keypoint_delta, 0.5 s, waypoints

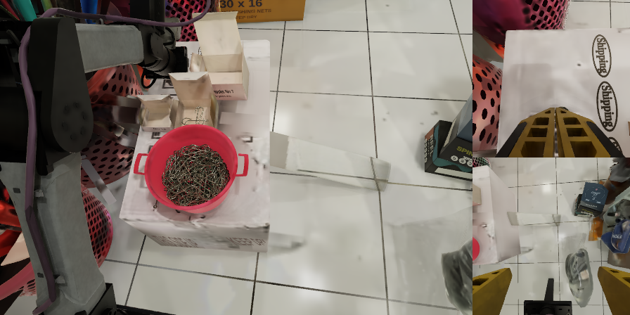R 303 238 164, 6 89 46, 99 1 -15, 94. L -190 534 531, 3 82 57, 100 0 -5, 0. Camera 547, -7 88 46, 100 8 0

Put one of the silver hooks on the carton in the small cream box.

R500500500 L501465490489499502498498501
